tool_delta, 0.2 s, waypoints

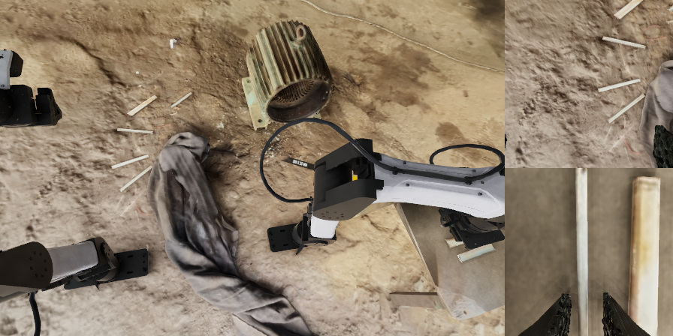R 505 534 134, 39 91 11, 27 0 -96, 23. L -391 458 310, -9 89 45, 99 1 17, 94. Camera 778, 9 90 42, 100 -10 0

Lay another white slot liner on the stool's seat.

R501499498501501499501 L500500500
